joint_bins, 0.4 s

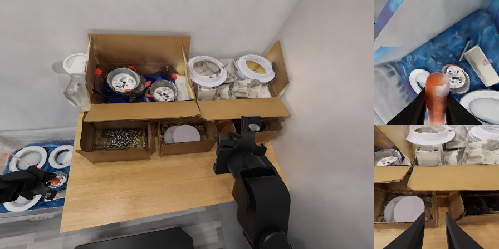R joints -3 36 0 -131 -27 -23 69, 397 -314 141, 87 -2 -49, -2 -100 1, 27. L joints 30 -34 -58 62 -50 -37 11, 445 268 -251, 35 -24 -91, -77 49 -42, 23. Camera 237 -144 503, 47 -19 -86, -14 -98 14

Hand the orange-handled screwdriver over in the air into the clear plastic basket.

128 128 129 128 129 128 128 68 133 152 120 68 117 163 145 0
